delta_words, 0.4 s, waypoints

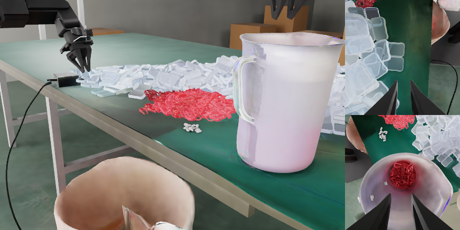R 214 38 704, -8 97 24, 94 0 33, 32. L -299 254 1199, 37 85 -36, -70 0 -72, 20. Camera 337, 0 33 94, 100 -1 0

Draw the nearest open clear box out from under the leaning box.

R right 0 open 1 L right 23 down 33 near 21 tipaway 3 cw 3 tipleft 3 close 1
